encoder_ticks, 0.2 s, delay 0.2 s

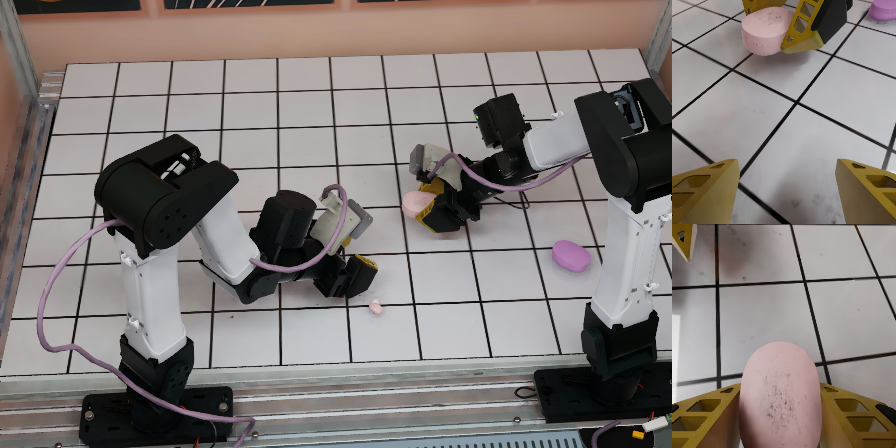R joints 18 100 48 -4 -38 -54, 324 -92 57, 21 72 -67, 98 -17 13, 41. L joints -46 96 20 46 10 6, 238 21 51, 47 -73 -50, -84 -54 0, 54. Camera -672 116 1124, 67 -5 -74, -7 -100 0
2251,3190,2589,2000,1616,1436,41,1527,3141,2274,2571,2166,2117,54

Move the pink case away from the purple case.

2295,3345,2820,1714,1546,1174,31,1494,3167,2259,2668,2035,2043,54
